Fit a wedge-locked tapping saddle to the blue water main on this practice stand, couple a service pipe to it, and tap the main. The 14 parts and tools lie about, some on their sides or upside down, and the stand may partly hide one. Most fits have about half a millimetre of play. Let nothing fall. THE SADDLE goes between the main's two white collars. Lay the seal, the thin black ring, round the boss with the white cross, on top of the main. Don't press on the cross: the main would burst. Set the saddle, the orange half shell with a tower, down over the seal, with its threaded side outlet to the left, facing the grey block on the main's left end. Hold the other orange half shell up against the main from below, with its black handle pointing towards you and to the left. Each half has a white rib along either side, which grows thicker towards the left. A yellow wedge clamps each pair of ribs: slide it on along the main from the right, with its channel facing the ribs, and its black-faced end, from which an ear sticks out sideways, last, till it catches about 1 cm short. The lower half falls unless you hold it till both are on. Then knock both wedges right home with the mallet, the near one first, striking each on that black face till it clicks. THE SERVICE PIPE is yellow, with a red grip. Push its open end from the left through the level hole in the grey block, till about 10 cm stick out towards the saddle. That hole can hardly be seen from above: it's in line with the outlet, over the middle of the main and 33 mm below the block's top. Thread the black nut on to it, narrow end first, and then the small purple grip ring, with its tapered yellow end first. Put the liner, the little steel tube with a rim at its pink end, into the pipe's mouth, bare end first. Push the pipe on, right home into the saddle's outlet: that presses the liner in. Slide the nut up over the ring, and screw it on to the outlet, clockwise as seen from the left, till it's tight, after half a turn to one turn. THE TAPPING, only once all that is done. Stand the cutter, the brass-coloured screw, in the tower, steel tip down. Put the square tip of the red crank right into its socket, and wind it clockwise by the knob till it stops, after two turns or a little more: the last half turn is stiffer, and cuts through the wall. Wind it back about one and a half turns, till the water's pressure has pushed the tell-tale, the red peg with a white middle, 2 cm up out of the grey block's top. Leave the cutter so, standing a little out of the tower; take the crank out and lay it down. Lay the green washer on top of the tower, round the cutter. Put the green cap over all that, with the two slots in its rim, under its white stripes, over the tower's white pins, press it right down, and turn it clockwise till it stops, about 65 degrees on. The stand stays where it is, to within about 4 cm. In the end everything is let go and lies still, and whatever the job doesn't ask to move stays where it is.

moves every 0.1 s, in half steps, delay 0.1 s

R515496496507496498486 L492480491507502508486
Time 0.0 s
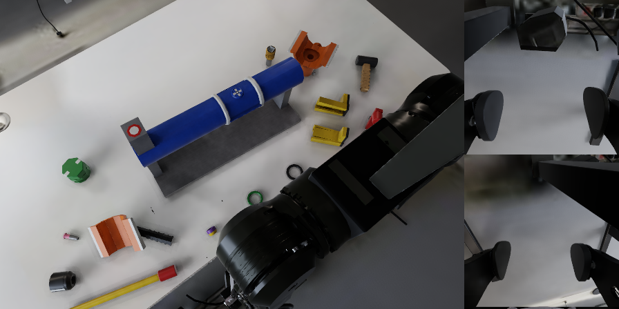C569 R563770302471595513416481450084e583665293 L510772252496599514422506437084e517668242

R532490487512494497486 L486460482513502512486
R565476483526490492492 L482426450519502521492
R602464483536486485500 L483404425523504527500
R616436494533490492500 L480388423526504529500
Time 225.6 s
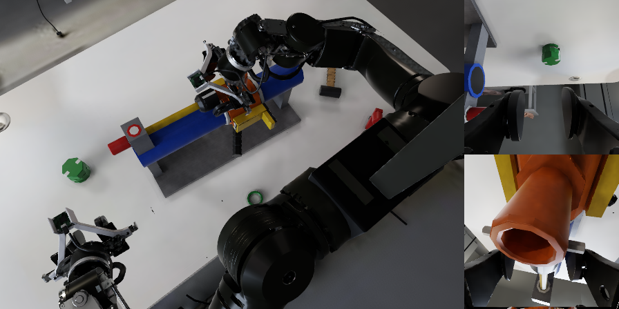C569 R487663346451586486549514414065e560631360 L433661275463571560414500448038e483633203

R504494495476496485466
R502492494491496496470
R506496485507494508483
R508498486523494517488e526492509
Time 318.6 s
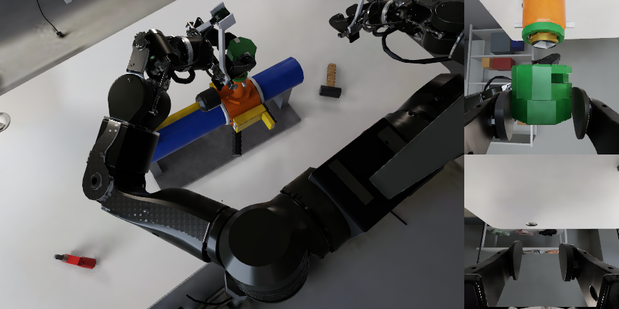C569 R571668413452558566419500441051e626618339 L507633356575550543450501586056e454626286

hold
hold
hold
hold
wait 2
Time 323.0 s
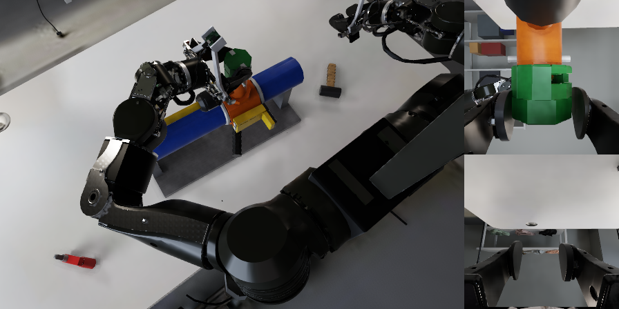C569 R571668413452558566419500441051e626618339 L505642356577537552444499583056e453630279

L502512497e497494500
L501514498497504500490
L501508498
L502506501
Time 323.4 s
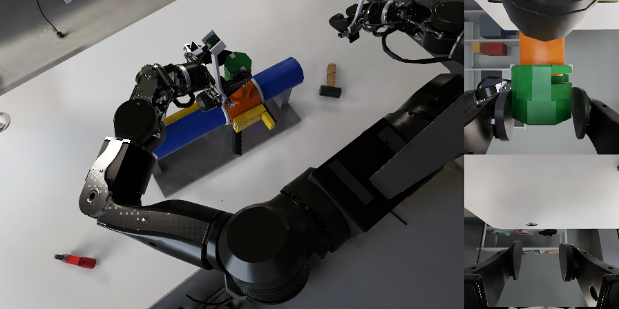C569 R571668413452558566419500441051e626618339 L505644356578537551445501584056e452629279

L504506501
L503506500
L503508500
L503510500
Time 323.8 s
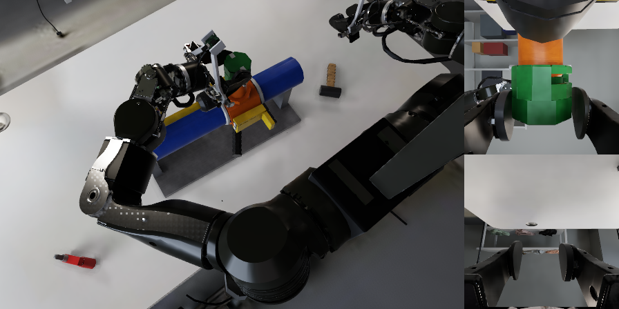C569 R571668413452558566419500441051e626618339 L505644356578537551445500584056e452630279

L503510500
L504512498
L504512498
L503512500
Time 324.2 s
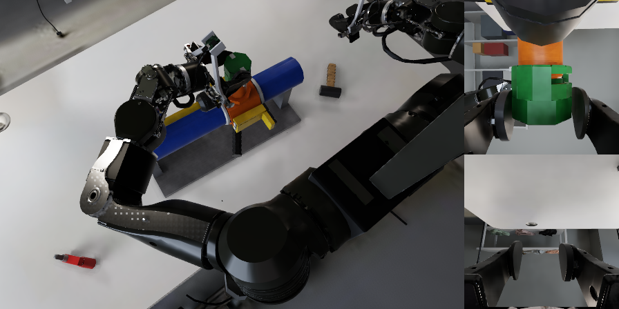C569 R571668413452558566419500441051e626618339 L505644356578537551446499584056e452630279

L503512500
L503510500
L504508498
L504506498
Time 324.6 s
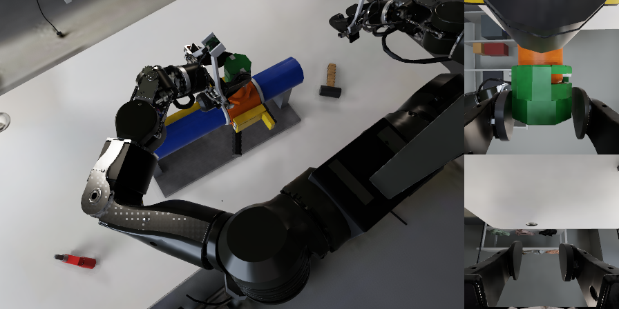C569 R571668413452558566419500441051e626618339 L505645356578537550446500584056e453630279

L504506498
L504506498
L504504498
L503504500
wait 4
L500500500499498502518
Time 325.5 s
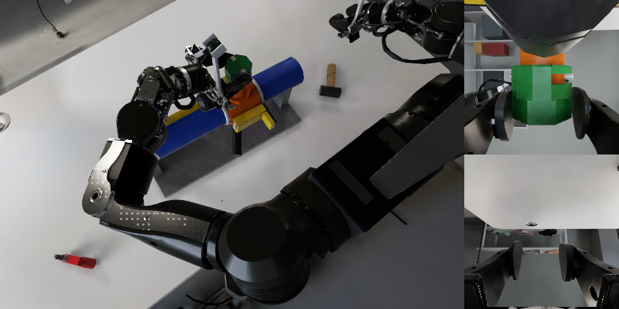C569 R571668413452558566419500441051e626618339 L506646356578537550446500584056e453631279

L500500500499498502518
L498500499500500500513
hold
hold
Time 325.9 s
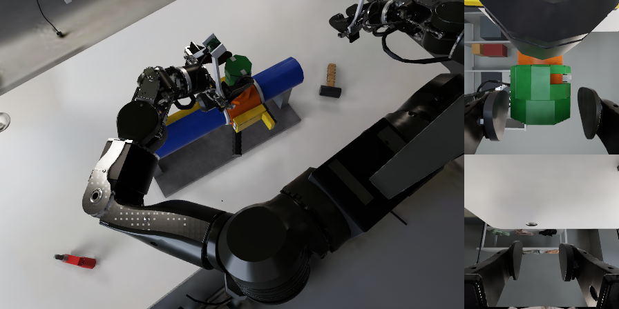C569 R571668413452558566419500441051e626618339 L506646356577538551445500584072e453631279

hold
hold
R489498492502494504526 L483490490
R479494482504490508526 L464482478502498501500
R459490465505478516514 L428476462502484504500
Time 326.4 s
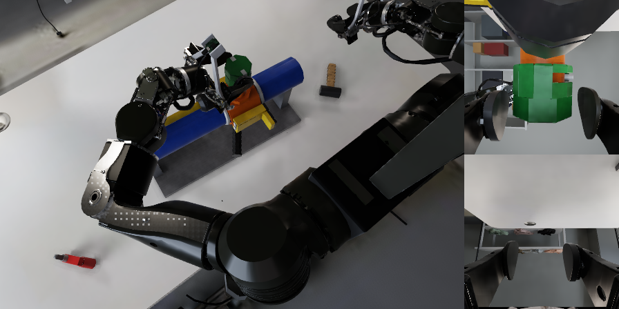C569 R569668412448556565421499438075e626618338 L504646354578537550445501584072e451629275

R438486449505466524500 L406470453502474504500
R427482437506460529500e502526484 L393478453500456503500
R419478431509456534500e496540482 L391486459499442502500
R413476423509456539500 L388492457496438499500
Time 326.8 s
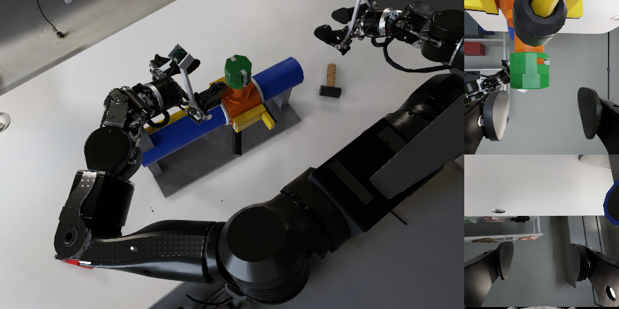C569 R554663400422539549443490418077e626622337 L485640346561538570425499566072e447625259

R411474422509454539500 L380498457494436498500
R409470421509454539500 L374494459496436499500
R409468421509454539500 L371492459496438499500
R411472419510454537500 L373494456496438499500
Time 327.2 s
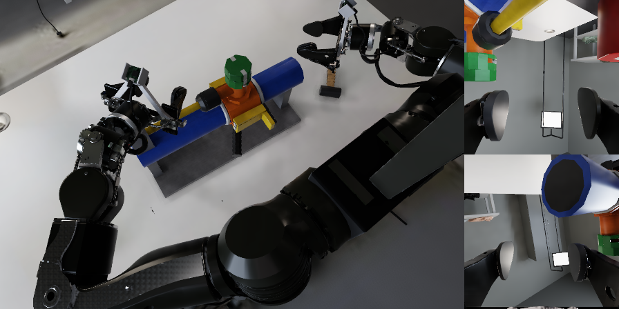C569 R538658385405518524473485405077e622629336 L464639340531539587405502533072e447621244

R410472416511452536500e454524536 L376496453496438499500
R412468420510456537500e453496557 L380510447496438499500
R419462428512458534500 L381520442494438501500
R435458447513466529500 L388538432493440500500
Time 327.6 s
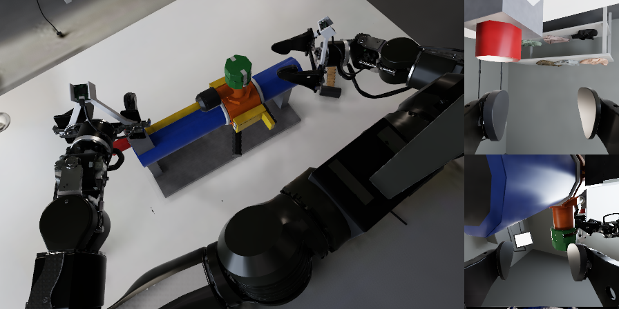C569 R520653365401490489512489401077e613635342 L437640330486542590401503483072e449617233

R441462452511472528500e448502541 L392546430496440499500e517508467
R457476464507478520500 L396554426494442501500e516514475
R467482473507484515500 L406560426496446499500
R484486488506492509500 L423556433496454499500
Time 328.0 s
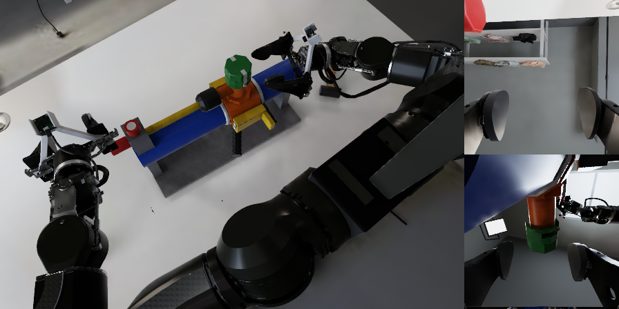C569 R512648357406476474528498404077e606636348 L416648317452542577416502446072e451618228

R493494492502494504500e491482518 L436542443497462500500
Re496474522 L452526457499472502500
R499496504503500500500 L462520467499476502500
R500490510 L480510483499488502500e507518498
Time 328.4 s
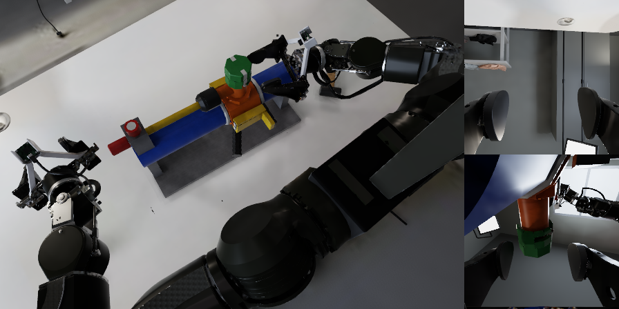C569 R510648355408475470531498405077e603635350 L406653308435542564430501429072e452619227

R501494506 L494506495e507516498
L500508497
L502510497
L501504498
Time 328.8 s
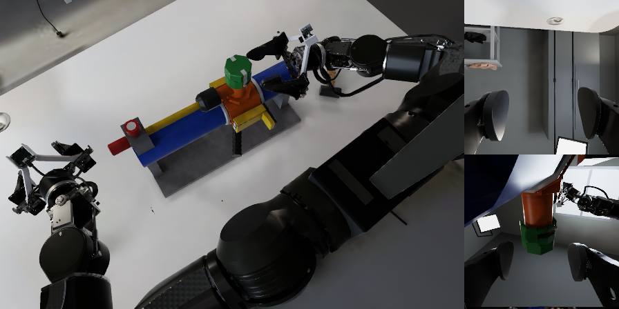C569 R510647356408475471530499405077e604634350 L405654307434542562431500427072e453620226

hold
hold
hold
hold
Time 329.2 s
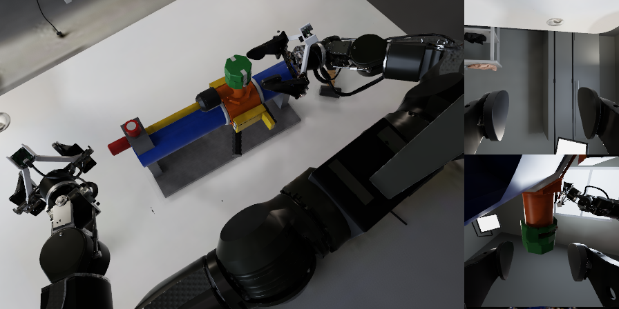C569 R510647356408475471530499405077e603634350 L405654307434542562431500427072e453620226

R486494495
R473488490497498500500
R461482486
R453482483e466494522
R457484484e471490523
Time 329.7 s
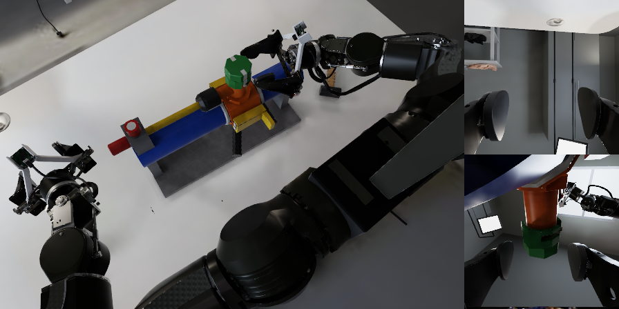C569 R505645356407475473529497404077e601634352 L405654307434542562431500427072e453620226

R465488487
R479492495499500502500
R491498496
R496502495500500500466
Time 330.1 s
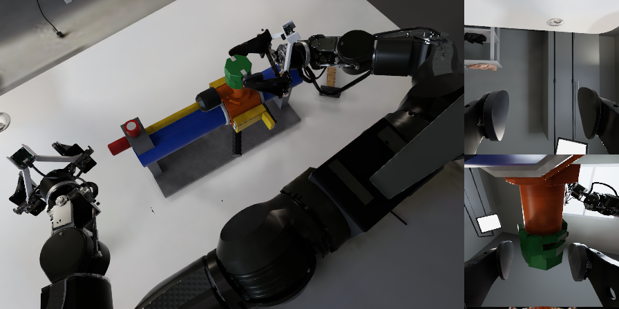C569 R501643355407474472529498404077e598633354 L405654307434542562431500427072e453620226

R498502496500500500466
R498502496500498500479e496494505
R498502496500498500485e496492505
R498502499501498498485
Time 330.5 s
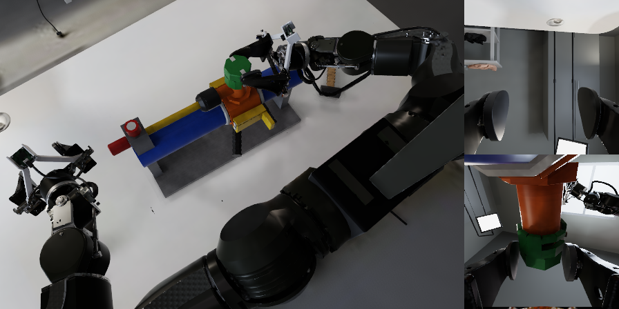C569 R500643354408473472530498405058e597633354 L405654307434542562431500427072e453620226

R498502499501500498485
hold
R503504492500506500490
R507508488500512500490
R505502486496528502490
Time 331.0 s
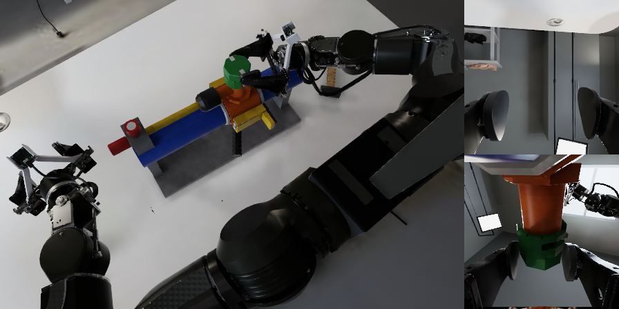C569 R500643354406474476525500403058e599633354 L405654307434542562431500427072e453620226

R505500484494540501490
R502500484494550501490
R498502486494556501490
R496502485490558503490
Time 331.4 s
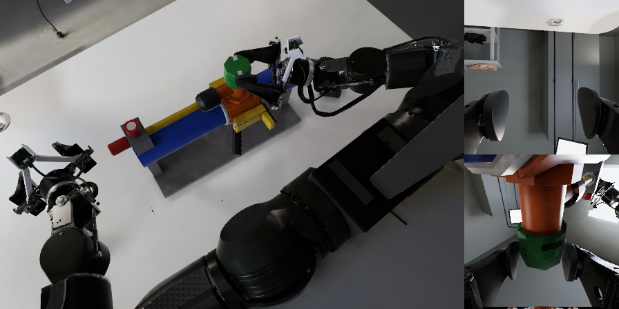C569 R500643355404473507492500400058e603636349 L405654307434542562431500427072e453620226

R495504486490558503490
R496504492490560503490
R499504502490564503490e455600402
R500506500490556503490e452612356
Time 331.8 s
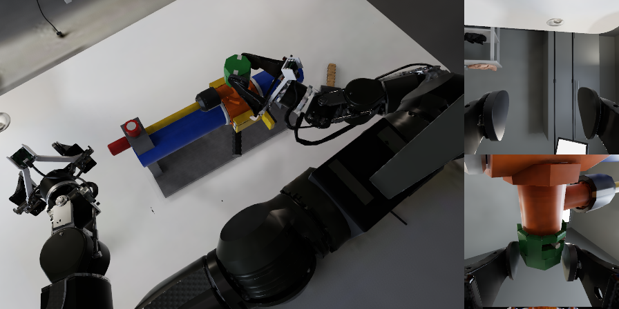C569 R501643357420473553444500417058e598649337 L405654307434542562431500427072e453620226

R505512504488554503490
R504514501492544501490
R501510498493532500490e448540395
R501506498497524498490
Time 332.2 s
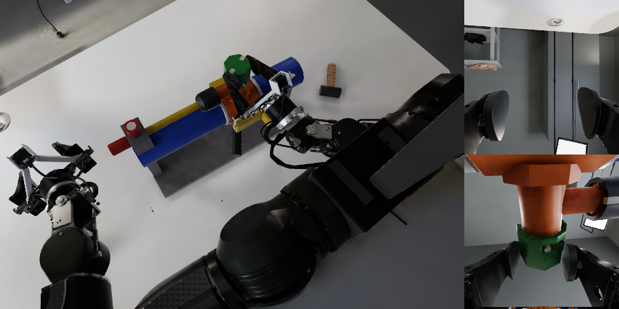C569 R502643358440473575422499437058e589663315 L405654307434542562431500427072e453620226

R502502501500522497490
R500504500498512499490e477508461
R500502500498506503490e489504474
hold
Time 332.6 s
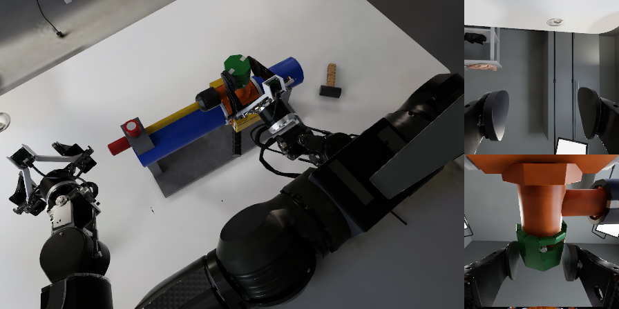C569 R502643358446474580417500444058e584666307 L405654307434542562431500427072e453620226

hold
hold
R501502498500500500516
R500502500500500500516
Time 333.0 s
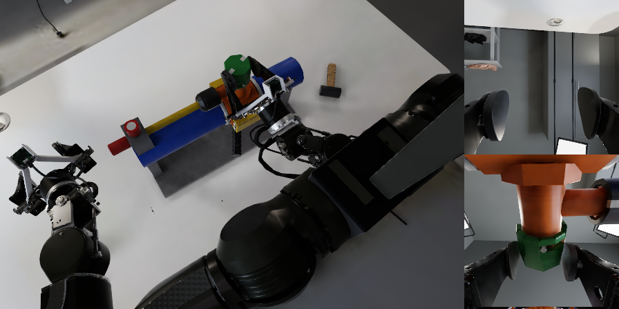C569 R502643358447473580417499445061e584666306 L405654307434542562431500427072e453620226

R500500500500500500512
hold
hold
hold
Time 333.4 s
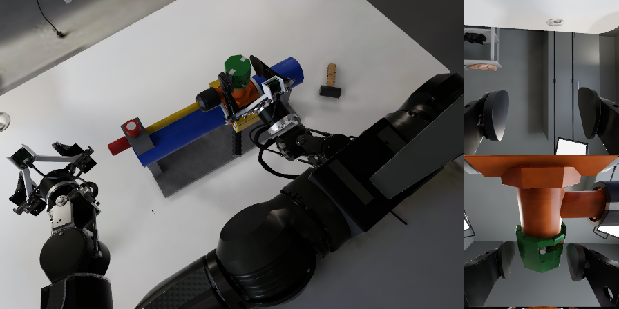C569 R502643358447474580417499445073e585666304 L405654307434542562431500427072e453620226

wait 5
R515508483
R529516464498500499500
R560528455493498492500e565484426
R586534454491496488500e592468416
R616538491484500481500
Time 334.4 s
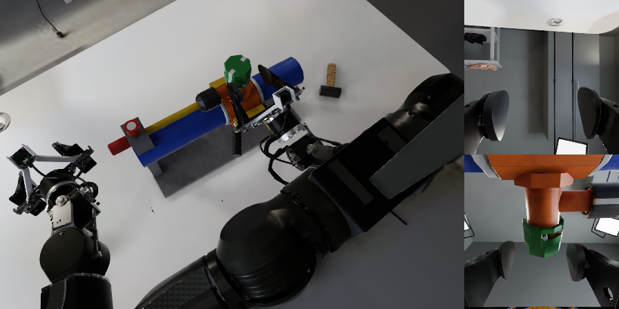C569 R512646351446475580417500444073e594662299 L405654307434542562431500427072e453620226

R620542519477496473500
R621536552477494468500e619430513
R616532565476492465500e607424524
R620530576472498464500
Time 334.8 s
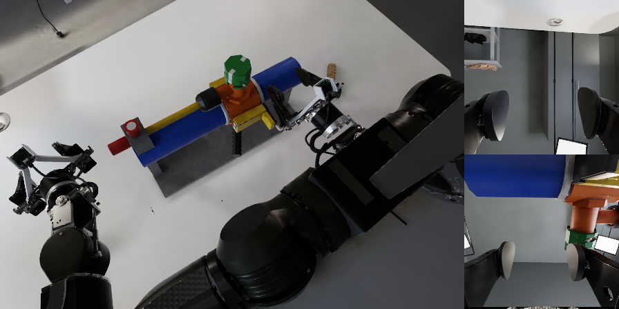C569 R534654360441501580420503441073e616650298 L405654307434542562431500427072e453620226

R615528577470496463500
R616518578470496463500
R622514580466498462500
R621512575463498463500
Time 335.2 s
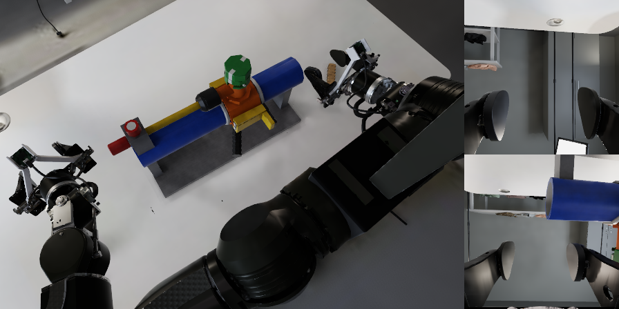C569 R557659375443534575421504439073e631632308 L405654307434542562431500427072e453620226

R616510568462498464500
R599508551464498468500
R585508540467498473500
R557508520473496483500
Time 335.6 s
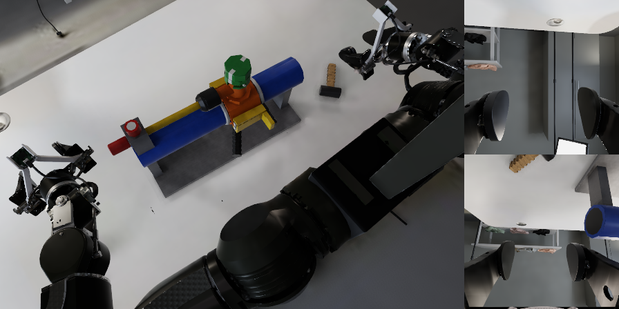C569 R576661385451563561423503436073e637616316 L405654307434542562431500427072e453620226

R542508511478496486500
R519506501488496493500
R506500502e499504502
Re500508497
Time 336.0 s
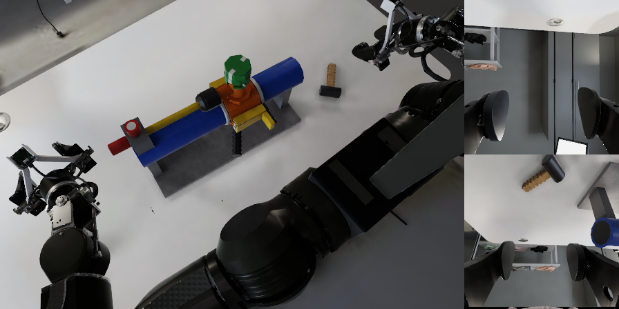C569 R581662386454571554425501434073e637612319 L405654307434542562431500427072e453620226

hold
hold
hold
hold
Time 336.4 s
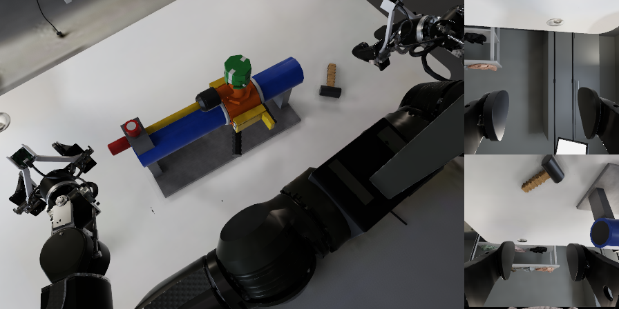C569 R581662386454571553425501434073e637612319 L405654307434542562431500427072e453620226

hold
hold
hold
hold
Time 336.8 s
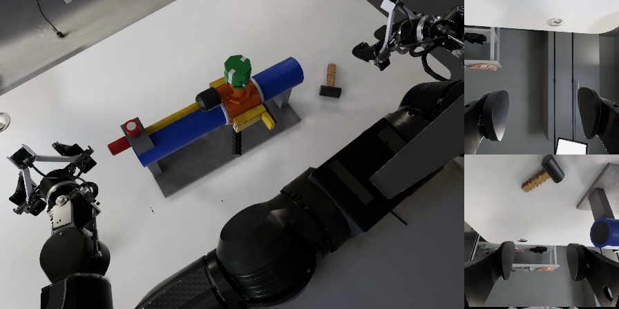C569 R581662386454571553425501434073e637613319 L405654307434542562431500427072e453620226

hold
hold
hold
hold
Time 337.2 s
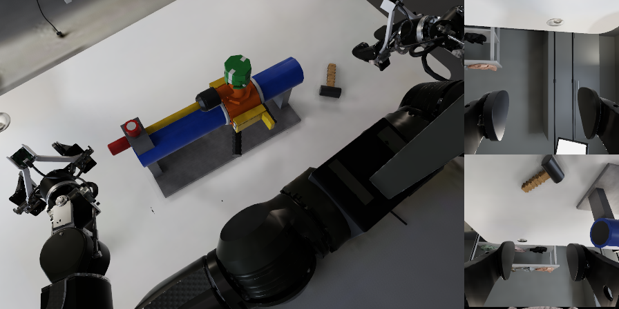C569 R581662386454571553425501434073e637613319 L405654307434542562431500427072e453620226

hold
hold
hold
hold
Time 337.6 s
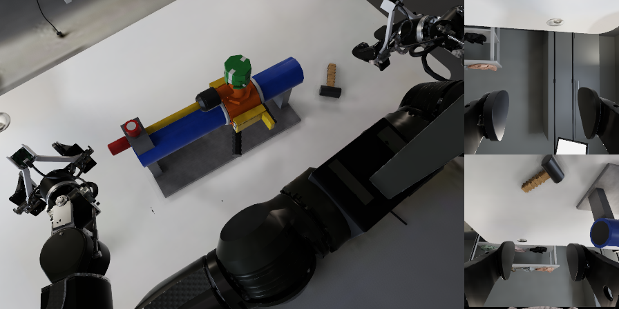C569 R581662386454571553425501434073e637613319 L405654307434542562431500427072e453620226

done
